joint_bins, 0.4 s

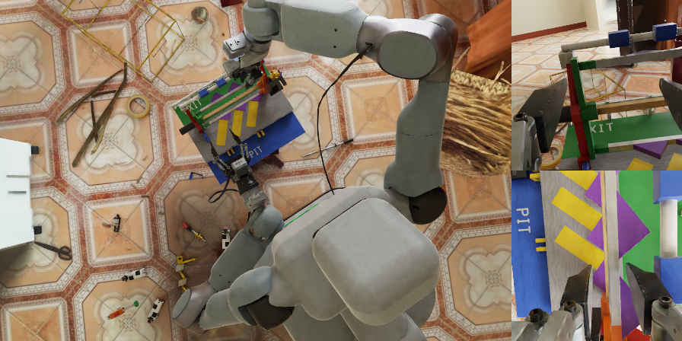R joints -114 -74 61 79 84 -21 -59, 511 -62 496, -10 27 -96, 99 -5 -12, 27. L joints 61 -45 31 -136 -21 13 -65, 415 91 502, 99 -9 -5, -9 -99 -12, 68. Camera 223 91 1533, 4 -3 -100, -56 -83 0

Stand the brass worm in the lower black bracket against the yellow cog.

151 148 124 142 137 115 131 146 139 149 125 130 121 107 131 160
